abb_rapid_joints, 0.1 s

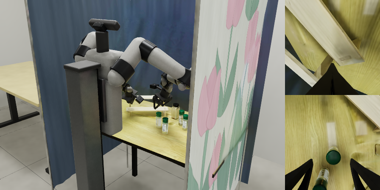R joints -40 53 -59 -125 12 48 -43, 371 -58 146, 3 42 -91, 100 -9 -1, 65. L joints -41 54 -80 -121 -24 69 -31, 398 194 95, 43 21 -88, -90 5 -43, 0. Camera -861 -931 768, 73 59 -34, 63 -78 0
T_ROB_R: MoveAbsJ [-39.6,53.4,-59.4,-124.8,12.5,47.6,-43.0], vmax, fine, tool0;
T_ROB_R: g_MoveTo 65.4;
T_ROB_L: MoveAbsJ [-41.2,53.9,-79.5,-120.9,-23.9,68.5,-30.6], vmax, fine, tool0;
T_ROB_L: g_MoveTo 0.0;

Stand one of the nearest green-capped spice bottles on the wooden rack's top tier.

T_ROB_R: MoveAbsJ [-39.7,53.4,-59.3,-124.8,12.4,47.8,-42.7], vmax, fine, tool0;
T_ROB_R: g_MoveTo 65.7;
T_ROB_L: MoveAbsJ [-41.4,53.9,-79.6,-121.0,-24.1,68.2,-30.6], vmax, fine, tool0;
